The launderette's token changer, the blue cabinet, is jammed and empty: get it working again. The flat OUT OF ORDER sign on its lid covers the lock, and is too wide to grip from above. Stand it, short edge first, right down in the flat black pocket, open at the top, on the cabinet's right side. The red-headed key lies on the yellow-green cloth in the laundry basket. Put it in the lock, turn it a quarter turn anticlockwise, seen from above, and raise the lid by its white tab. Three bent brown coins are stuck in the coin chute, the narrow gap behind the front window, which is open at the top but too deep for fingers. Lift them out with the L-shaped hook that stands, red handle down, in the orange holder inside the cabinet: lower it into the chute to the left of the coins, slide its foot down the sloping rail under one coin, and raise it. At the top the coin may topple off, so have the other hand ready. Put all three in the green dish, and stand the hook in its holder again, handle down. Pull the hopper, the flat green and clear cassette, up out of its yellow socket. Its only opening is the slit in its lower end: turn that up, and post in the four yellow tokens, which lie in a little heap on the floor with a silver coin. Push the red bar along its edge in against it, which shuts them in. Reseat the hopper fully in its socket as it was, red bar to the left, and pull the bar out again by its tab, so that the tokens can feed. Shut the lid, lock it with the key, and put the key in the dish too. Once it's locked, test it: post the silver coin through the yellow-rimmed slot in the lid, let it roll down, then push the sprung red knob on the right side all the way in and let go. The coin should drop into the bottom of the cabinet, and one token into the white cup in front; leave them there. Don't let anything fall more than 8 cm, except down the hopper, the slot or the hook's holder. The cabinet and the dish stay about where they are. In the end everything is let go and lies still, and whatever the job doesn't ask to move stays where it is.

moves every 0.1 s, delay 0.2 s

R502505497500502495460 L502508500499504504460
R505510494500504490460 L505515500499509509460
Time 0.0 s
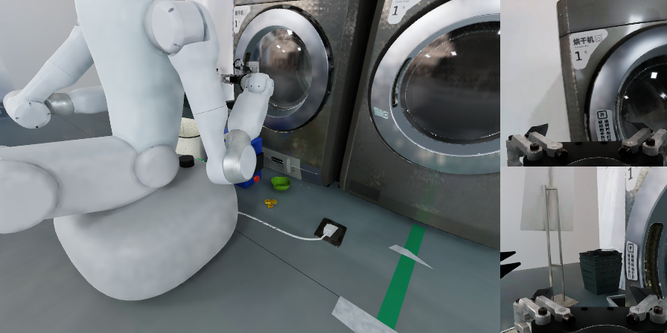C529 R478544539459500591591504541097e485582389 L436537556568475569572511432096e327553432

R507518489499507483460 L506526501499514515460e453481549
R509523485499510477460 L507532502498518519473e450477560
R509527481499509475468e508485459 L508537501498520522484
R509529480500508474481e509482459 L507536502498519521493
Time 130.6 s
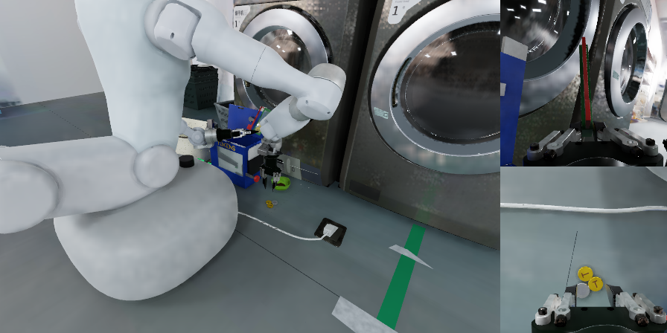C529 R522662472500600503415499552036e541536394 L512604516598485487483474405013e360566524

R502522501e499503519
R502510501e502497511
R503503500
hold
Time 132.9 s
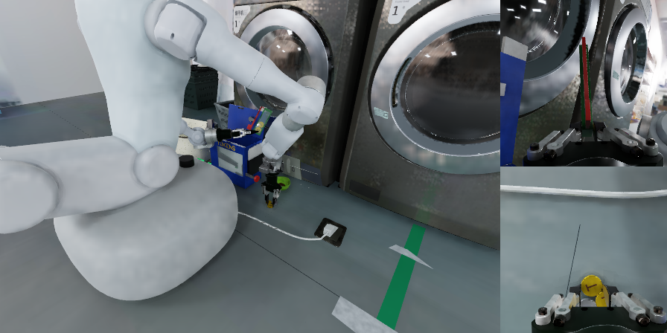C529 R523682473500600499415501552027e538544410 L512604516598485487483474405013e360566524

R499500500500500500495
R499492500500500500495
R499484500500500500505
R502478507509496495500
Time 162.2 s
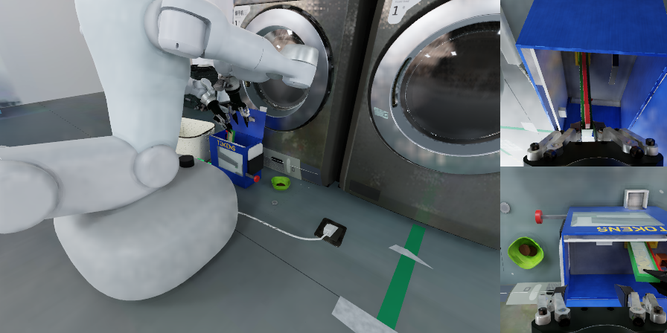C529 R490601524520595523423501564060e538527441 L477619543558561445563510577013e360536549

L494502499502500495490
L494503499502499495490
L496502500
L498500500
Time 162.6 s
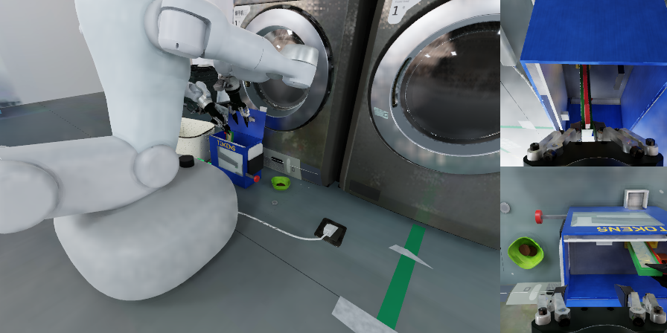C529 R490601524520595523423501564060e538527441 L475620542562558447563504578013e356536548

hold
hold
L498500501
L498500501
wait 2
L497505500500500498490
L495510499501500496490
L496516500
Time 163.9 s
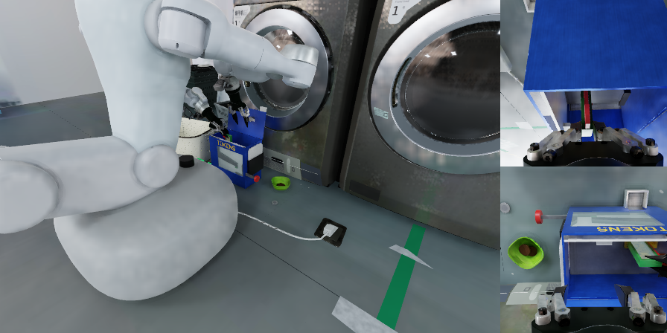C529 R490601524520595523423501564060e538527441 L474626542565555448563500578013e355539546

L500511500
L500507500
L499504500
L500504499
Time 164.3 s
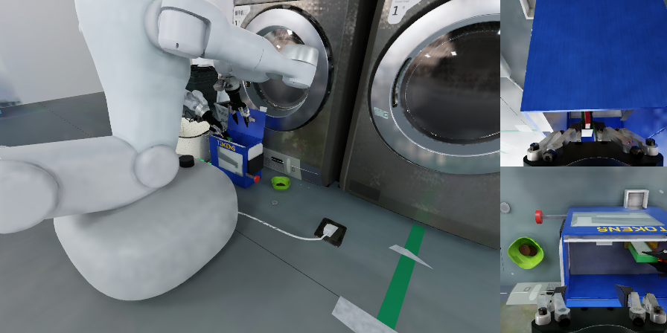C529 R490601524520595523423501564060e538527441 L474629542565555448563500578013e356541546

L500504499
L500504499
L500504500
L500504500
L500504499
L500504499500500501514
L500504499500500501512
L500504499500500501510
hold
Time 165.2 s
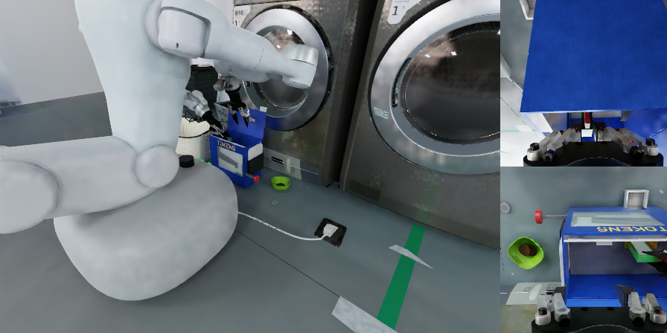C529 R490601524520595523423501564060e538527441 L474630542565556448563500578021e357541546

hold
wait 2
L493498506500500499500
L487496511
L483495515499499499500
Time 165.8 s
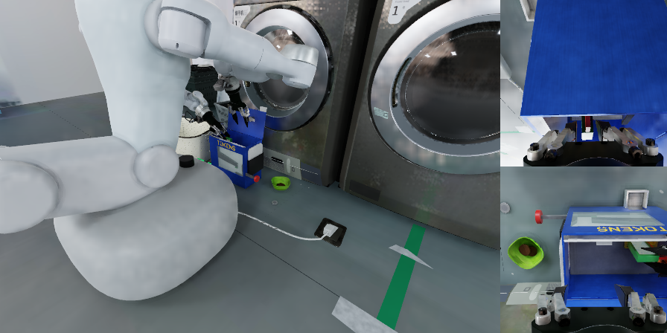C529 R490601524520595523423501564060e538527441 L473630542564555447564500577024e356541546

L485495514498499498500
L491498509
L496500505
L500498502
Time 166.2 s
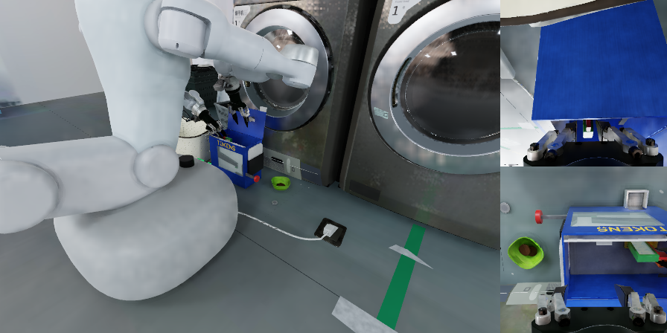C529 R490601524520595523423501564060e538527441 L468629546566553447563500578024e355540546

L500498501
L500498501
L500498501
hold
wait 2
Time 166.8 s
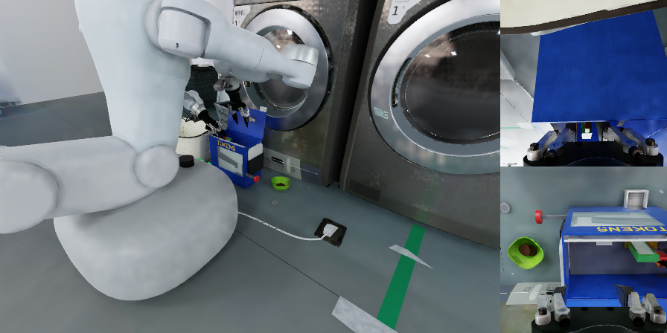C529 R490601524520595523423501564060e538527441 L468629547566553447563500578024e355540546

hold
L500500500500500500476
L500500500500500500476
L500500500500500500486
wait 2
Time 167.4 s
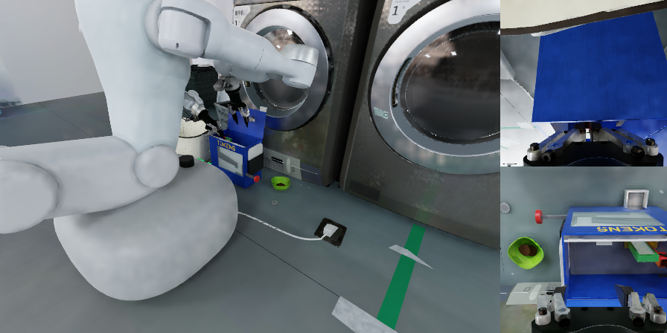C529 R490601524520595523423501564060e538527441 L468629547566553447563500578004e354540546

hold
L498500501
L496500503
L494500505
L493500506
L494500505
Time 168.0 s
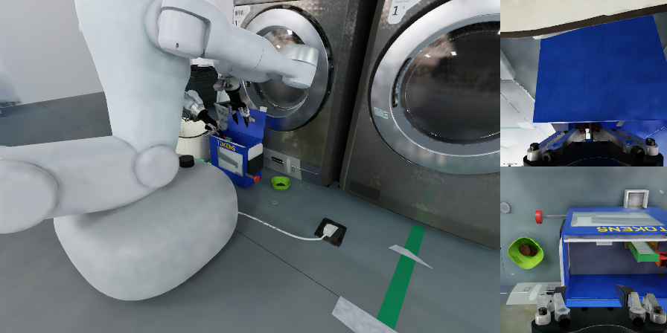C529 R490601524520595523423501564060e538527441 L467628547566553447563500578004e354539546

L495500504
L497500503
L498501502
L498501502
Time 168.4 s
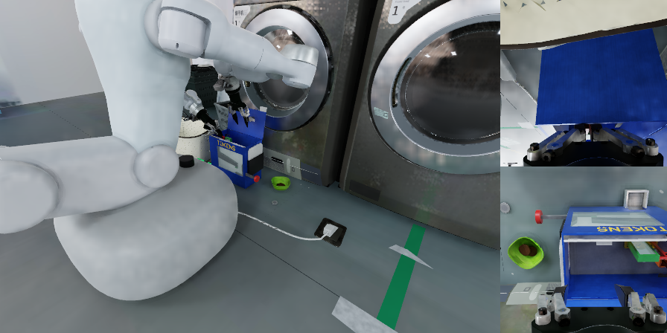C529 R490601524520595523423501564060e538527441 L465628549566553447563500578004e354539546

L498501502
L498501502
L498501502
L498501502
L498501502
R504498500499503504460 L498501502501500501518
R508496499497506508460 L498501502501500501518
R516492499496512514471e512479488 L493493507500500500515
R520490499495516518490e514474485 L489484510500500500505
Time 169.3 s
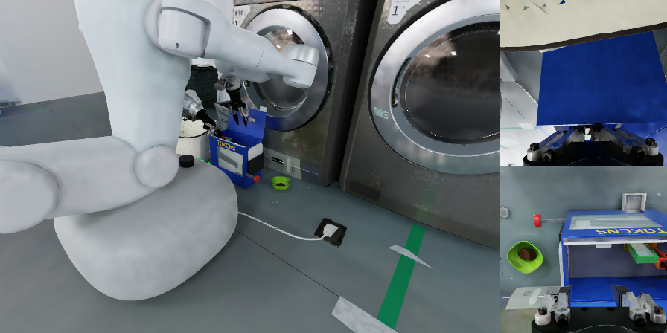C529 R491601523515597519425499567030e539525439 L464629549566554447563500578017e352538546

R528489500495519518500 L484479516497493503500
R523492499495520519500 L484478515493487506500
R521492500496520519500e509489480 L487483509489483508500
R520492500497520519500e509486479 L491488504487479509500
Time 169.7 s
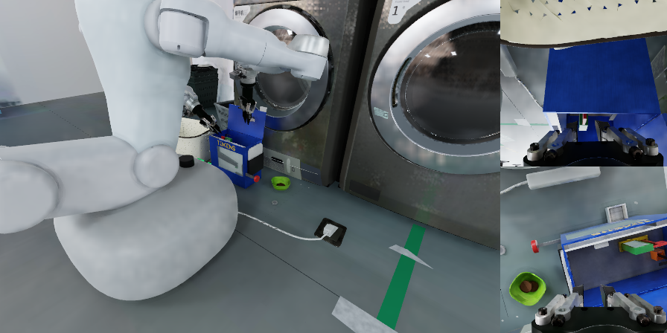C529 R497597522491599510446486583021e543519432 L458621555568554451555507583022e346533545

R524493498498521517500 L492490501487478510500
R521495497498521518500 L491490500487479510500
R519493499499521519500 L492489501487479510500
R519492500499522519500e505498475 L492490501486479510500
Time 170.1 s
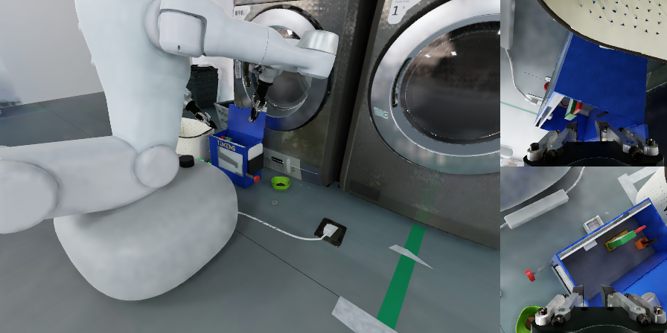C529 R503593522466593512477479595021e546518424 L454617559575556464522530593022e335526542

R519493502499522518500e504497476 L492489500486479510500
R521495502499521517500 L492490499486479510500
R517496504500521518500 L491490498486480511500
R517494507501521518500 L490490498486481513500
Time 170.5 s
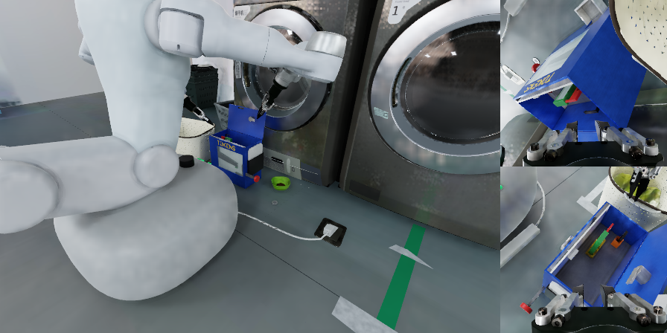C529 R509589523447581525513479597021e547519414 L451613561576561477485550585022e327519539

R516493510501520518500 L490487498487482515500
R515494511501521519500 L490486497487484517500
R513495513501521519500 L492485497490489517500
R512496513500520519500 L492487499493492517500
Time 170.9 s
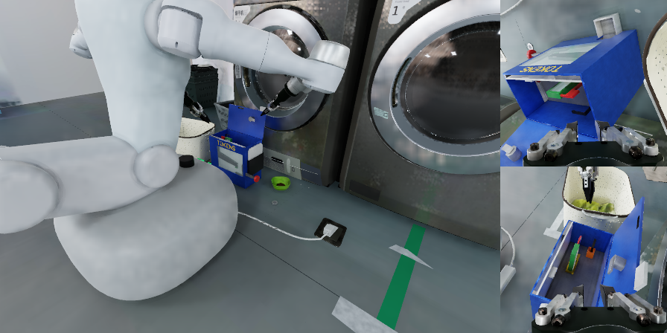C529 R514586528437564543546486588021e546524407 L445609562566573484450559563022e323513538

R512494515500520519500 L495490500496496513500
R512495515500520518500 L500493499498499508500
R510496513500517516500 L501497498499500503500
R507496511500514515500 L500500497
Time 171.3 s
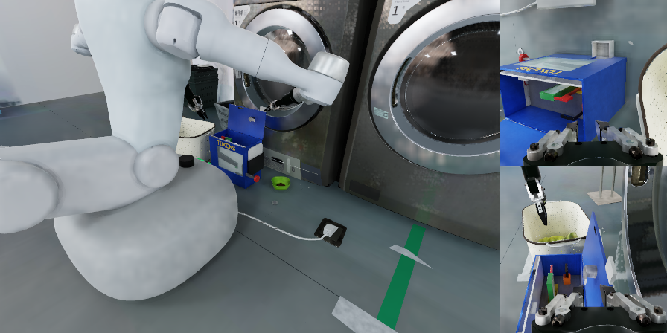C529 R519584535437546563572504569021e544530401 L443605562553583483434553554022e324511539

R505496509500510510500 L499502497
R504499505500506506500
R501497502501503503500
hold
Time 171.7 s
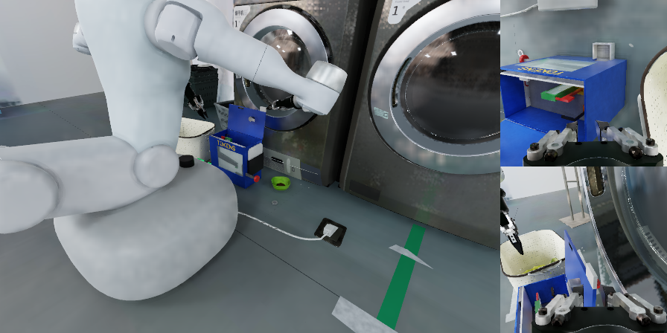C529 R522583538441537572580516558021e543534398 L443605562553583483434553554022e325510540

R498499500
R498498501
R498499500
hold
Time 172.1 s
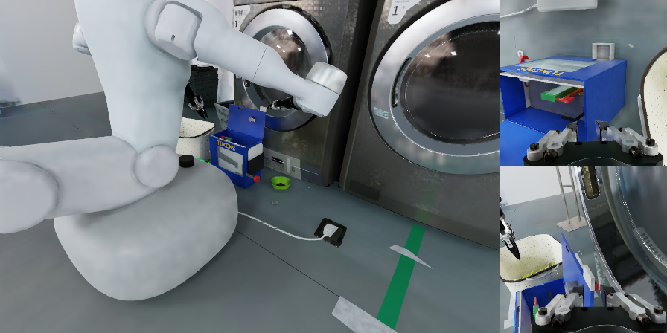C529 R522583538441536573581516557021e542535398 L443605561552583483434552554022e325510540

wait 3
R497502505
R493505510
R490508515499500501500
R488511516
R491510513
R493507509
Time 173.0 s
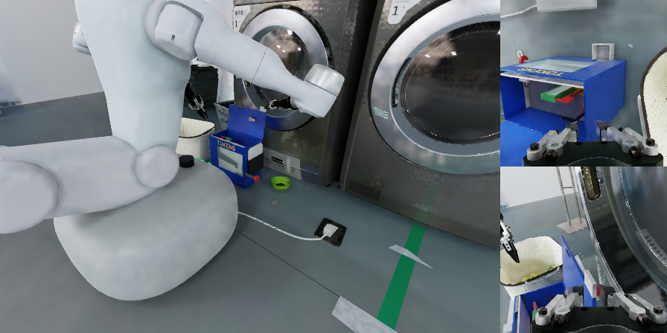C529 R518585543441536573581517557021e542536401 L443605561552583483434552554022e325510540

R494504500501499496500
R492501493504498492500
R488499486507498490500
R486500482508497488500
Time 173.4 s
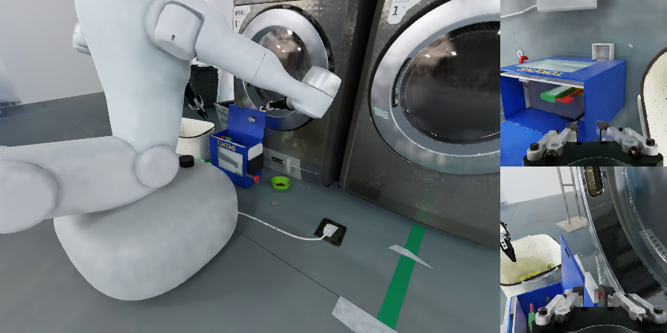C529 R515586545443537573581511558021e541537401 L443605561552584483434552554022e325510540

R480502477510496485500
R477503474513496482500
R471508468516495479500
R469513465517494477500
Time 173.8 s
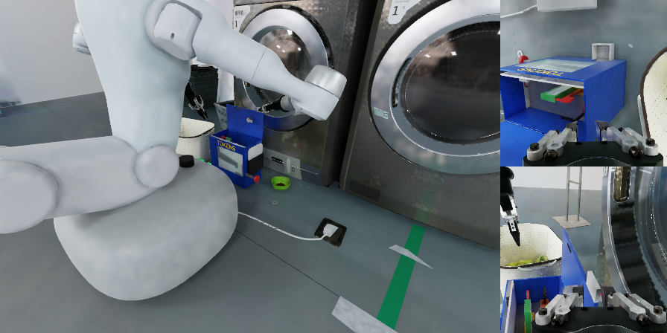C529 R510585537448536578578483560021e541535391 L443605561552584483434552554022e325510540

R466521462519493475500
R468525463522493473500e485506467
R469533465523494474500e483514474
R474536470524494475500
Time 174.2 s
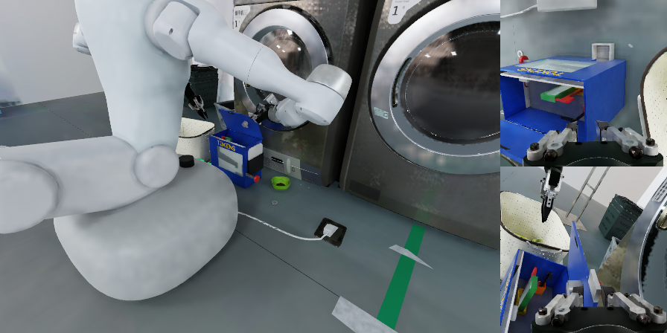C529 R498593523454530584557437553021e538535378 L443605561552584483434552554022e325510540

R480539476523494477500
R485543481521495479500
R490540488518497482500
R494539492516497484500
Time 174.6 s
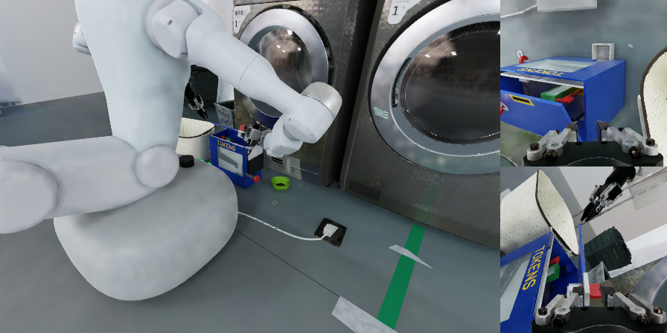C529 R489606513454514588524407527021e531543374 L443605561552584483434552554022e325510540

R497532496514497487500
R499529498511498490500
R500523499509499491500
R500520500508499493500
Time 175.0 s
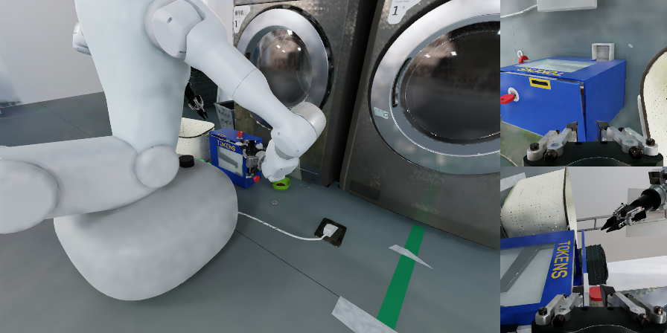C529 R486618510452503588505400506021e526553379 L443605561552584483434552554022e325510540

R500512500504499496500
R500507501
R501502501
hold
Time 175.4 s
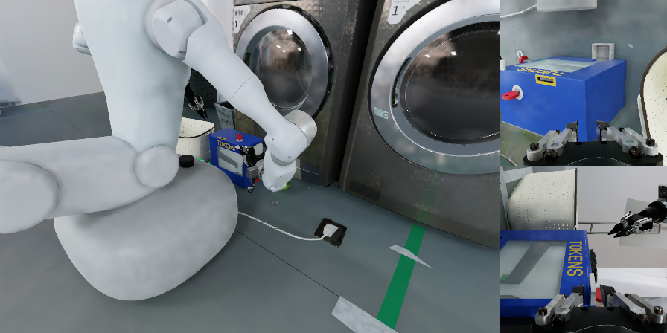C529 R486623510451500587499400499021e524558383 L443605561552584483434552554022e325510540

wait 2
R505500491
R510499482499501501500
R515495476498497496500
R515490475497492492500
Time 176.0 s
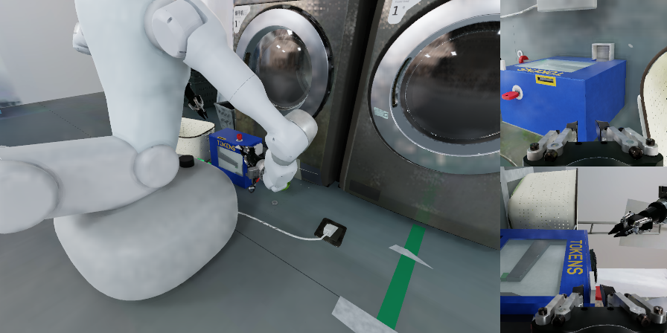C529 R488623507452500588498400499021e526555381 L443605561552584483434552554022e325510540

R517480486498488485500
R513477494497484480500
R510473502498483478500
R509474505499484477500
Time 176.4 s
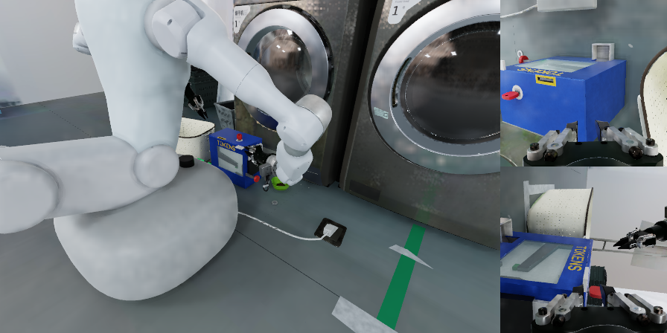C529 R493618501439515577478402502021e532545378 L443605561552584483434552554022e325510540

R502480509500483478500
R498484514500483478500
R495489519500483479500
R492489521501482479500
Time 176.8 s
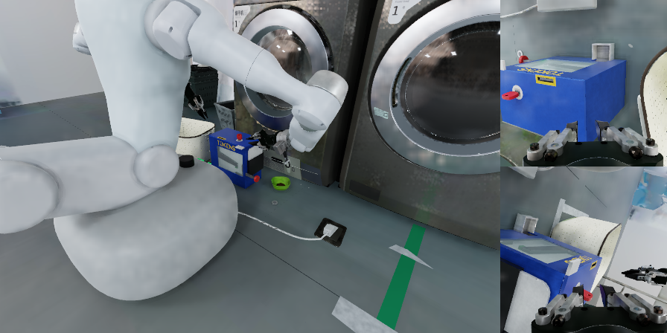C529 R496611504431539561447415494021e539535383 L443605561552584483434552554022e325510540

R491493520501482479500
R490494519500482479500e514482540
R489496518500482479500e514477543
R489498516500481479500
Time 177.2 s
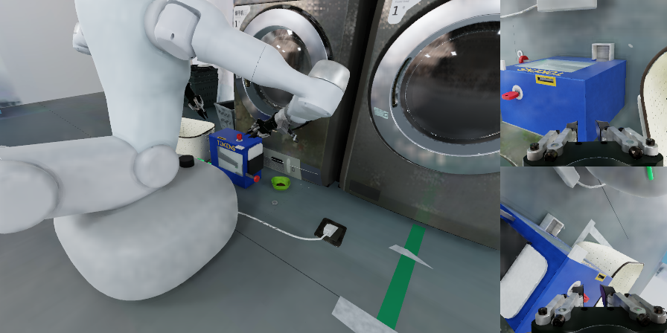C529 R495608512434560544427436478021e543531395 L443605561552584483434552554022e325510540

R488502514500481479500
R489500516500481479500
R488500515500481479500e504467550
R488500515501481480500e501461552
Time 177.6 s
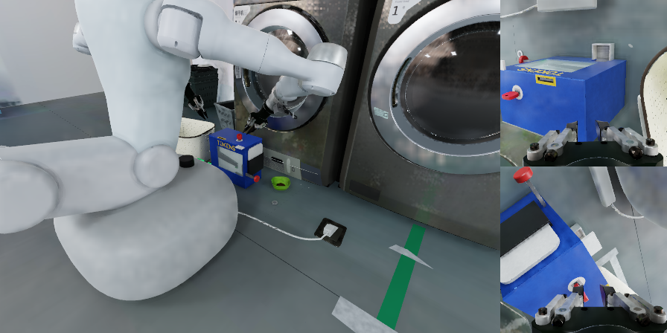C529 R493609518447580528419461457021e547521412 L443605561552584483434552554022e325510540

R489506512501480479500
R489509511500480479500
R488506511501482481500e488469547
R488503511501484484500e487466543
